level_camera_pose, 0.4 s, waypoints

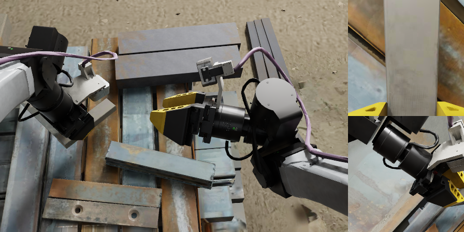R -17 532 320, -97 2 23, 17 71 69, 94. L -200 674 371, 17 98 13, 73 -3 -68, 32. Camera 735, 0 86 50, 100 0 0
R496633330403502523517571569094 L450669343517598513573497432032

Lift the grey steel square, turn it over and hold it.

R495632331402500521515571569094 L454644342537585537583487446000
